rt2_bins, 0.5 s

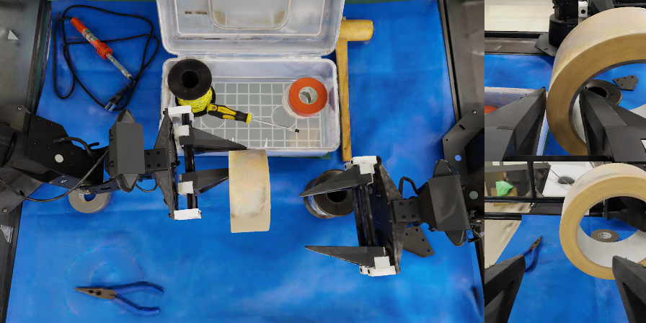R -117 -82 201, -9 100 -1, 100 9 -2, 63. L -33 13 196, 10 -99 -3, -99 -10 -1, 19. Camera -140 10 678, 21 0 -98, 1 -100 0

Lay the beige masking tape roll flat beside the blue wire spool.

0 127 140 127 128 128 128 0 128 127 128 128 128 128 255
